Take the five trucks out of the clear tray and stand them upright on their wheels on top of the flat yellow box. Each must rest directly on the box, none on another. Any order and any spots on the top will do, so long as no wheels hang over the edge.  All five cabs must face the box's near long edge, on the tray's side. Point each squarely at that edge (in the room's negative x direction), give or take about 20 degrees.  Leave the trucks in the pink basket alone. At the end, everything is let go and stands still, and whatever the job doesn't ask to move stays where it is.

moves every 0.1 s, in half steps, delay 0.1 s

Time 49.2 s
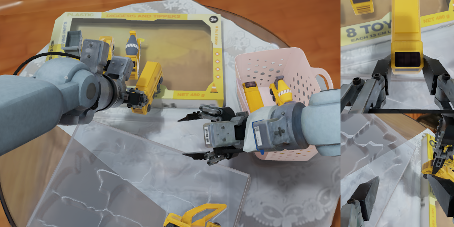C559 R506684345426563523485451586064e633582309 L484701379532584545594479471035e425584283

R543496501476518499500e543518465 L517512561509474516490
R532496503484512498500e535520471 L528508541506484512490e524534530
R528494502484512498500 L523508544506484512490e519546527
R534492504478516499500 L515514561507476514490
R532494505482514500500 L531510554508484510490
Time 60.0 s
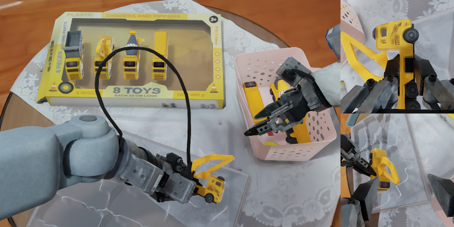C559 R539679349432573498544543579064e639572295 L516703328563577509458544420016e410597273

R490504508491506504500 L501476560531506482490
R490504508491506504500 L499476561531506482490
R495502505495504503500e485492511 L498484536517502489490
R495502505495504503500e486488509 L496488534514502491490
R497504503495504503500 L502484537519504488490
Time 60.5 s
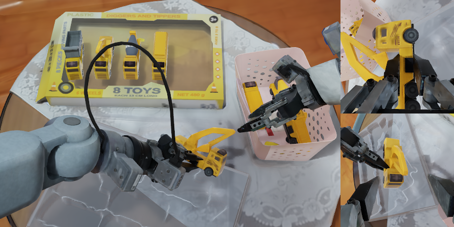C559 R536679350429570497546550574064e637572298 L516698340574564521461566436016e406603270

R497506505496504501500 L497486540519502490490
R497502503 L497492524510500494490
R497502503498502502500 L498490520508500494490e495520495
R497502505 L499490522510502494490e495522495
R497502503498502502500e488492508 L499492522510502494490
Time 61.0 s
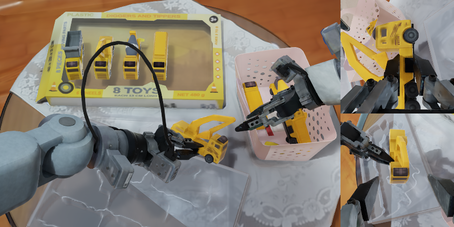C559 R535680351428569496547553571064e636572300 L516696346579556526465576445017e405607269

R497500503e486490507 L500490520510500494490
R501504504496502499500 L498492518509500496490
R499502504 L498492518507502495490
R500502502498502502500 L500492518507502495490
L499494514507500497490
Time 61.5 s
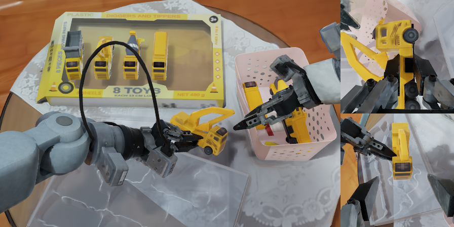C559 R534680351427568496547555569064e634571301 L516694350582550529467581452017e405610269

L503496507
L501496504
L501496504
L502496502
L502496502
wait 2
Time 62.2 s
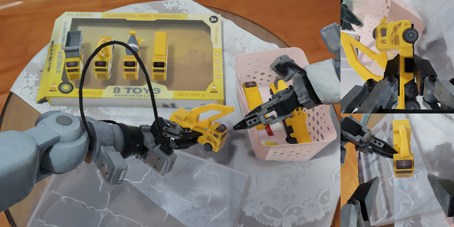C559 R534680351426568496547556568064e633572302 L516694351582549530468582454017e405611269

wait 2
R480522500500500500495
R462542498500500500495
R457554492498500500492
R457552492498500500495
R467540493500498498491
R477526495500498498493
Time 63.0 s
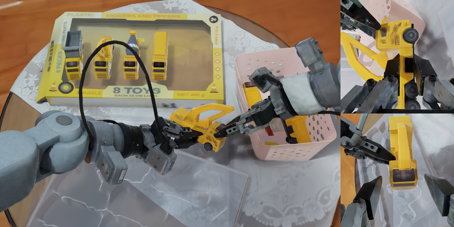C559 R525690351426567496547556568056e628575310 L516694351582549530468583454017e405611269

R488512499500500500460e498514510
R496506499500500500460e506510501
R502502500500500500460
R500500498500500500466
R500500498500500500466
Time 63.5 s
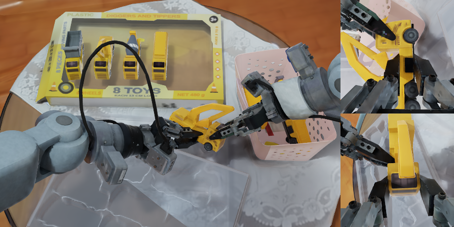C559 R523692351426567496547556568035e627577312 L516694351582549530468583454017e405611269

R500500498500500500466
L500500500500500500514
L500500500500500500514
L500500500500500500512
hold
hold
